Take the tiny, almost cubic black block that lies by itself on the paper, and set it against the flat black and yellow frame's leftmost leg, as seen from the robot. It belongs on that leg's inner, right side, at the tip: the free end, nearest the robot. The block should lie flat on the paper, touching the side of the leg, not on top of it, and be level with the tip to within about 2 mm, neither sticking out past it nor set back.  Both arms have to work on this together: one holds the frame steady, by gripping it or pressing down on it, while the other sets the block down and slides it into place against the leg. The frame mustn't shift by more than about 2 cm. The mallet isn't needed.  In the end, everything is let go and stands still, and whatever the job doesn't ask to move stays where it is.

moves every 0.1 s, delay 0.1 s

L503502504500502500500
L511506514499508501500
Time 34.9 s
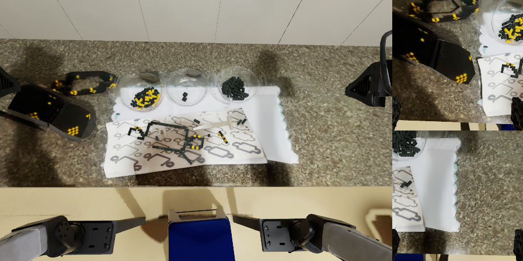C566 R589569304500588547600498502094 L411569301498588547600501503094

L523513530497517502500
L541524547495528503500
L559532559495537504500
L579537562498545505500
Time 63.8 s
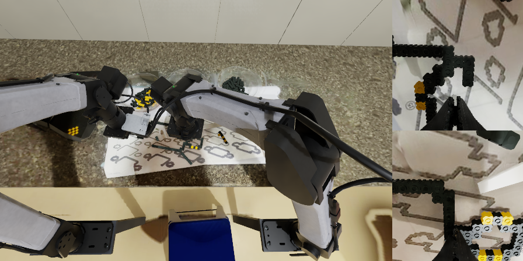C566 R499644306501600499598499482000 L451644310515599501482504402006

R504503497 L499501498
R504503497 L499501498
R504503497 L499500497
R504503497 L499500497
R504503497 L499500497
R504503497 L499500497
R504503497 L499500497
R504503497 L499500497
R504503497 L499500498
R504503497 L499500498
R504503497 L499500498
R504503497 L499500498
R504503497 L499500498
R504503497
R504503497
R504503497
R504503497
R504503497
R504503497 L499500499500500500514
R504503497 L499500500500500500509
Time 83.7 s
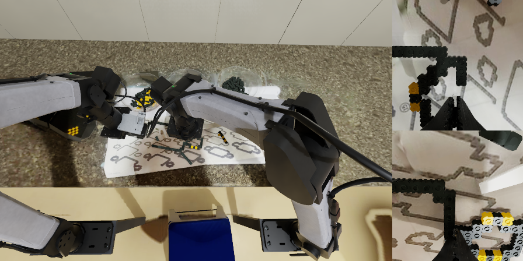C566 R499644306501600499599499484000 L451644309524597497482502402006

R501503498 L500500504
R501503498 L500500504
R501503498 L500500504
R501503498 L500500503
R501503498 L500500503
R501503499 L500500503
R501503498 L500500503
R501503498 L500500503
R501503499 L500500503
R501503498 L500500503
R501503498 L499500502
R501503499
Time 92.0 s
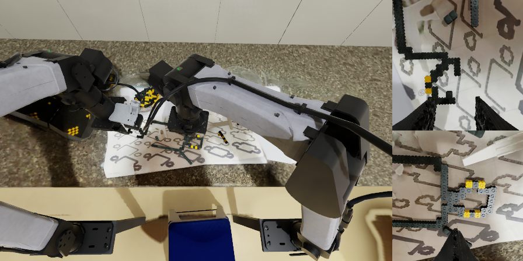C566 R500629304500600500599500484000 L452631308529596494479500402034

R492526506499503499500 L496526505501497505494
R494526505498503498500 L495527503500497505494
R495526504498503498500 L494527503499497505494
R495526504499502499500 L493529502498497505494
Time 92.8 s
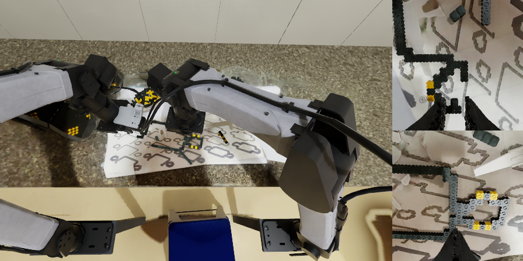C566 R498632306498600501599502484000 L453635309528596497479503402019

R502525498497502496500 L492522500498497505500
R502525498497502496500 L492522499498497505500
R502525498497502496500 L492522499497497505500
R502524498497502496500 L492521499497497505500
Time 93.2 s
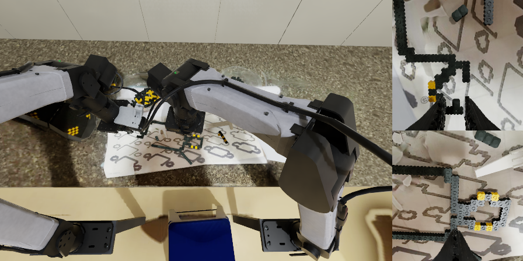C566 R498632306498600501599502484000 L453636310529596498480504402019

R501524498497502497500 L492521499497497505500
R501521498497502497500 L492520499497497505500
R501516498498502498500 L492520499498497505500
R501515498498502498500 L492520499498497505500
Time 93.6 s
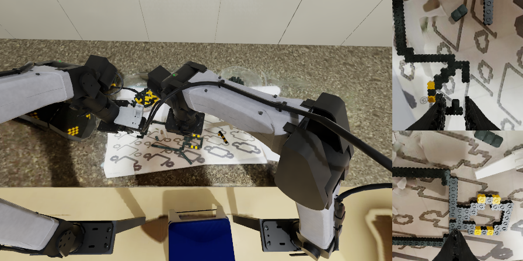C566 R498634306499600500599501483000 L453636310529596498480504402019

R501515499498502498500 L492520499497497505500
R502515499498502498500 L492520499497497505500
R501515498498502498500 L492520499497497505500
R501515498498501498500 L492520499497497505500
R501515498498501498500 L492520499497497505500
R501515499498501498500 L493518499498498504500
R501515498498501498500 L495511499499498503500
R501515498498501498500 L497504501
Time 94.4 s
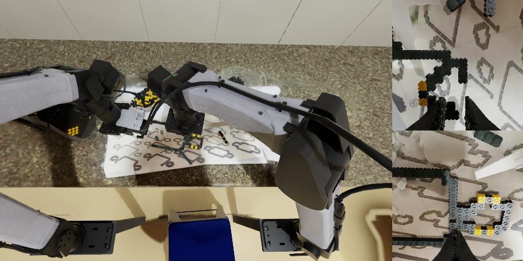C566 R498634306499600500598501483000 L452640309525597495481500402019

R501515498498501498500 L498502502
R502515499498501498500 L498502501
R502515499498501498500 L499501501
R502514498498501498500 L499501500
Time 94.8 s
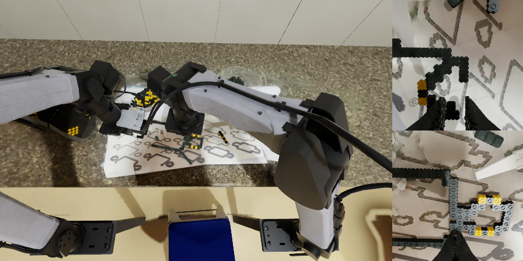C566 R498635306499600500598501483000 L452641309525597496482500402019

R502512498 L499501500
R502511498 L499501500
R502511498 L499502500
R502511498 L499501500
R502510498
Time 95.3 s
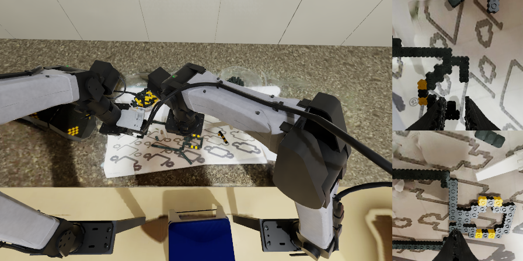C566 R498636306500600500598500483000 L452641309525597496482500402019

R501506499
R500502500
hold
hold
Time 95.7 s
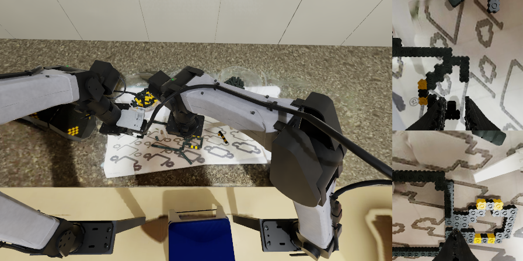C566 R499638306501600498598499482000 L452641309525597496482500402019

R500504500 L499502500
R500508500 L499503500
R500512500 L499504500
R499513500 L499504500
R499509501 L499504500
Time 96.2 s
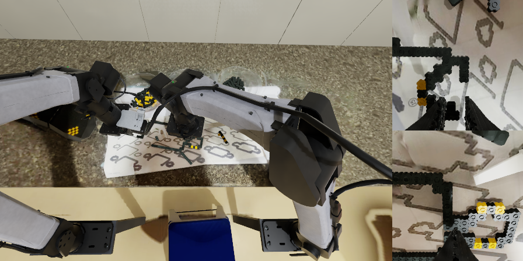C566 R499641306501600498598499482000 L452641309524597496482500402019

R498508501 L500503501
R498507501 L500503501
R499508500 L499503501
R500507500 L499503500
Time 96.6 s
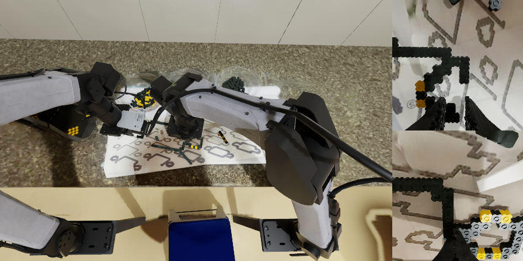C566 R499643306501600499598499482000 L452642309524597496482500402019

R500506500 L499504500
R500505499 L500504500
R500505499 L500504501
R500505500 L499504501
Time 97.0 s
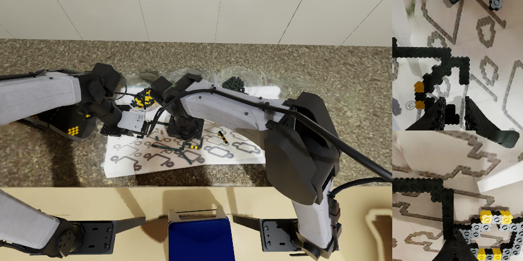C566 R499643306501600499598499482000 L452643309524597496482500402019

R500505500 L499505500
R500505499 L499504500
R500505500 L500503500
R500505499
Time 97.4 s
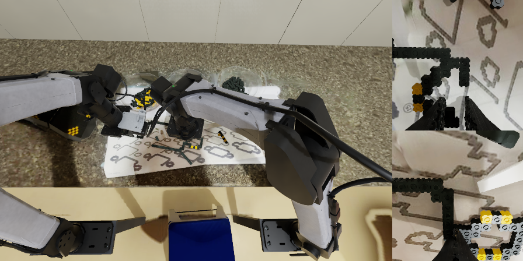C566 R499643306501600499598499482000 L452644309524597496482500402019

R500505499
R500505499
R500505499
R500505499
R500505499
R501504499
R501504499
R501504499
R501504499
R501504499
R501504499 L500500499500501500495
R501504499 L499500498500501500495
R501504499 L499500498500501500494
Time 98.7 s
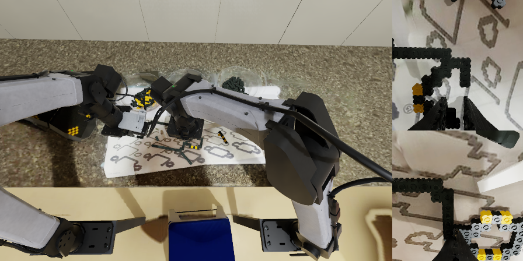C566 R499643306501600499598499482000 L452644309524597496482500402016

R501504499 L499499498500501500495
R501504499 L500499498499501500495
R501504499 L500499498
R501504499 L500499498
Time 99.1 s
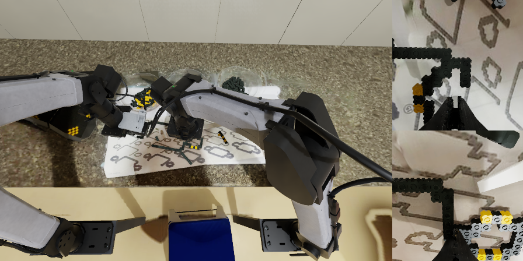C566 R499643306501600499598499482000 L452644309524597496482500402007

R501503499 L499499498
R501504498 L499499498
R501504499 L500499498
R501504499 L500499498
R501503499 L500499498
R501503499 L500499498
R501503499 L500499498
R501504499 L500499498
R501503499 L499499498
R501503499 L499499498
R501504498 L500499498
R501503499 L500499498
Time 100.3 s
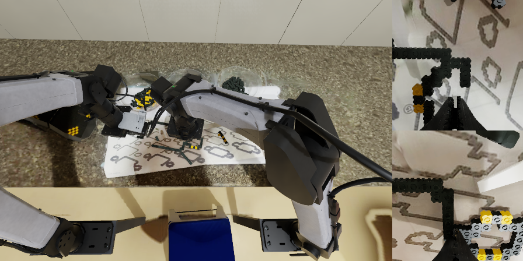C566 R499644306501600499598499482000 L452644309524597496482500402006

R501504499 L500499498
R501503499 L500499498
R501503499 L500499498
R501503499 L500499498
R501503499 L498499499
R501503499 L497499500500500500500
R501503498 L498500501
R501504499 L498500502
R501504499 L498499502
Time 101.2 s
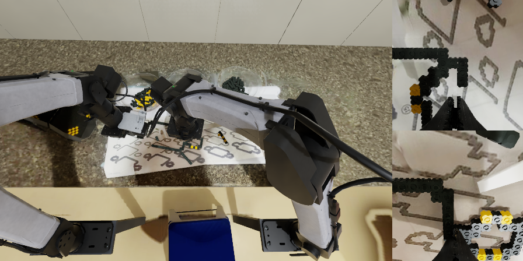C566 R499644306501600499598499482000 L451644309524597495481500402006

R501503499 L498499502
R501503499 L499500502
R501503499 L499500502
R501504498 L499500502
R501504499 L499500502
R501504499 L499500502
R501504499 L499500502
R501503499 L499499502
R501503499 L499500502
R501503499 L499500502
R501503499 L499500502
R501504499 L499499502
R501504499 L499499502
R501504499 L500499503
R501503498 L500499503
R501503499 L500499503
R501504499 L500500503
R501503499 L500499503
R501503499 L500499503
R501503498 L500499503
R501503499 L500500503
R501503499 L500499503
R501503499 L500499503
R501503498 L500499503
R501504499 L500499503
R501504499 L500500503
R501504499 L500499503
R501503499 L500500502
R501503499 L500500502
R501503499 L500499502
R501504499 L500500502
R501504498 L500500502
R501503498 L500499502
R501503499 L500499502
R501504499 L500500502
R501504499 L500500502
R501503499 L500500502502500500510
R501504499 L500499502502500500510
R501504499 L500500502502500500506
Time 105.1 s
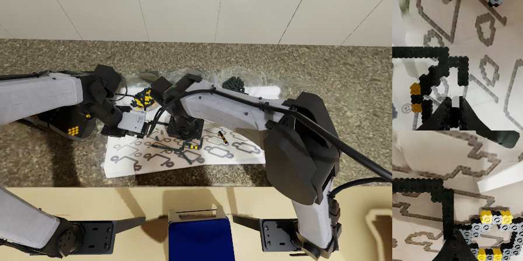C566 R499644306501600499598499482000 L451644309524597495481499402012

R501503499 L501500502
R501503499 L501500502
R501503498 L501500502
R501503498 L501500502
R501504499 L501500502
R501503499 L501500502
R501504499
R501503499
R501503499
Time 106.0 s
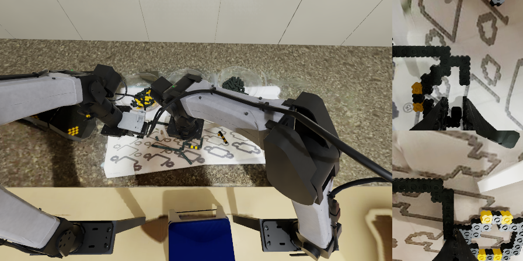C566 R499644306501600499598499482000 L451644310524597495481500402015

R501503499
R501503499
R501503499
R501504499
R501503499
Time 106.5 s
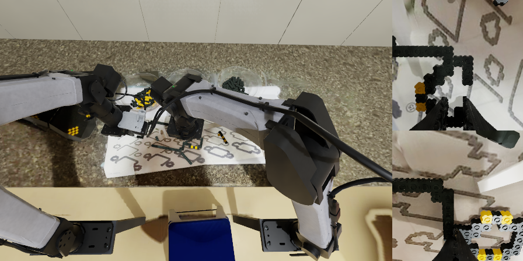C566 R499644306501600499598499482000 L451644310525597496481501402015

R501503499
R501504498
R501504498
R501503499 L501498498499500499500
R502503499 L503497498499500498500
R501503499 L505494498500500497500
R501503498 L507491498500500495500
R501504498 L509485499502500494500
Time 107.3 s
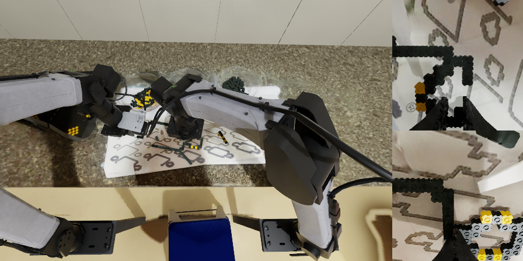C566 R499644306501600499598499482000 L451644310525597497481502402015

R502503498 L511479500503500492500
R502495499500500500500 L512471504506501491500
R501488499501500501500 L512465507508501491500
R501473499503500503500 L505464505504500492500
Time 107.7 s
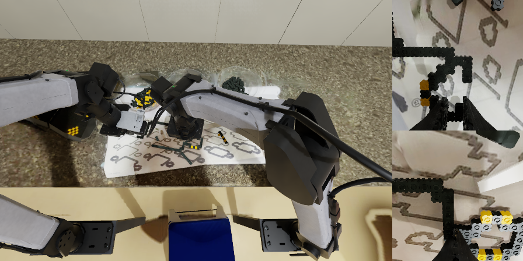C566 R499644306500600499598499482000 L452641310526596500481506402015

R501458499505500505500 L497465502500500493500
R501458500505500505500 L497472500497501494500
R504444496505500506500 L492467499495501494500
R509433492505500505500 L490463497493502493500
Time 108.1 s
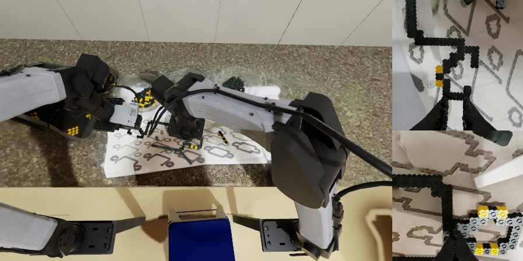C566 R499641306499600500598501482000 L449635312528596503483508402015

R515432486503500503500 L486460496492502493535
R519435483 L485462494491502493535
R517454485500500500540 L494474489491503494518
R513471489499500498540 L502484487492504494500
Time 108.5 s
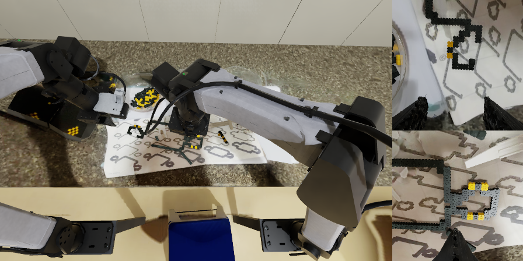C566 R501628304495600503598505482007 L443625315529596502485507401050

R510482491499500498535 L507492487492503494500
R508485493499500498511 L508493491494503494500
R507485495499500499506 L509493494495502494500
R507485495 L509493496496502494500
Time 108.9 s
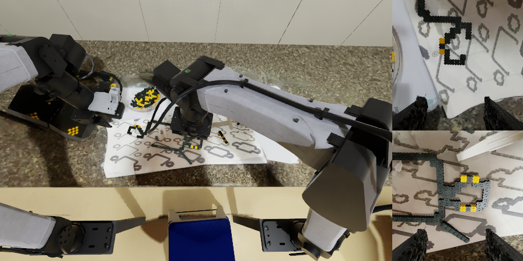C566 R502626303497600502598504481049 L442624313529596498484503401050

R506485495 L509493496496502494500
R506485495 L509493496496502494500
R506485495 L509493497496502494500
R506485495 L509493497496502495500
R506485495 L509493497497502495500
R506485495 L508494497497502495500
R504485496 L507494497497502495500
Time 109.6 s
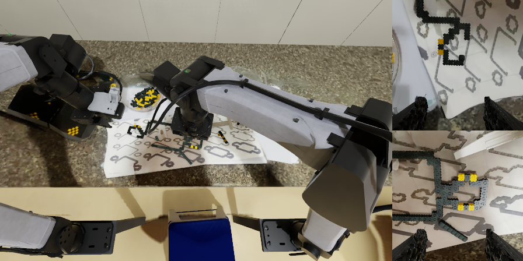C566 R503626302498600501598502481050 L442624312529596498484503401050

R502485498 L507494497497502495500
R500486501 L508494497497502495500
R498486502503500502500 L508494497496502495500
R497485503503500503500 L508494497496501495500
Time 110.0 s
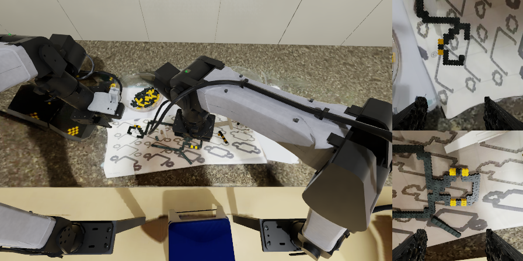C566 R505626300500600499598499481050 L442624312529596498484503401050

R497486503503500503500 L507494497497501495500
R497486503503500503500 L507494497497501495500
R497486503503500503500 L508494497497501495500
R497485503503500503500 L508494497496502495500
R497486503503500503500 L508494497497502495500
R497486503503500503500 L507494497497501495500
R496485503503500503500 L507494497497501495500
R496486503503500503500 L507494497497501495500
R496486504503500503500 L508494497497502495500
R496485504503500503500 L508494497497502495500
R496485504503500503500 L507494498497501495500
R496486504504500503500 L506495499497501495500
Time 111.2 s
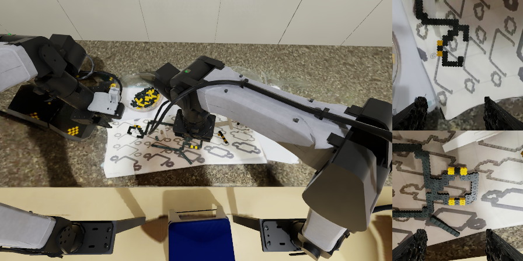C566 R505626300501600498598499481050 L442623312530595497484502401050

R495485504504500503500 L506495499497501496500
R495486505504500503500 L506496498497502496500
R496485505503500504500 L506496498497502496500
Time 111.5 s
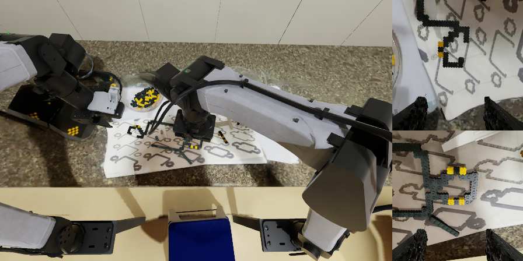C566 R505626300501600498598499481050 L442623312531595497484502401050

done
